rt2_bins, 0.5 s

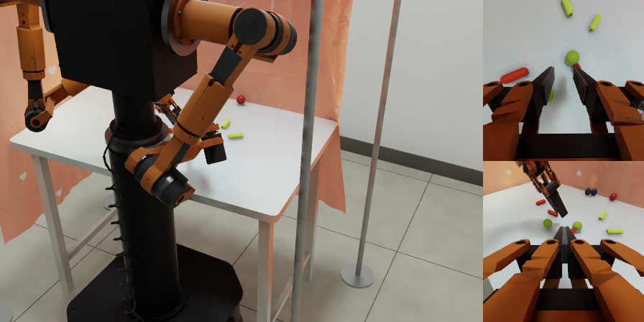R 289 27 103, 61 59 -52, 70 -72 0, 0. L 368 121 72, 31 -35 -88, -32 -92 25, 31. Camera -1054 -867 1056, 74 39 -55, 47 -88 0

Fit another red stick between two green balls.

0 128 128 128 128 128 128 255 137 157 137 154 125 40 143
